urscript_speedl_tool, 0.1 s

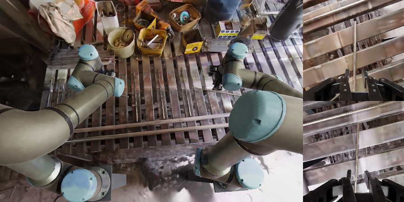R 364 914 480, 1 100 0, 15 0 99, 31. L -268 910 474, 0 100 0, -27 0 -96, 30. Camera 976, 0 92 39, 100 0 0

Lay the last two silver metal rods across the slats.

speedl(in_tool([-0.002, 0.003, -0.001, 0.00, 0.00, 0.00]), a=5) # right
rq_move(165) # right
speedl(in_tool([0.000, 0.000, 0.000, 0.00, 0.00, 0.00]), a=5) # left
rq_move(166) # left
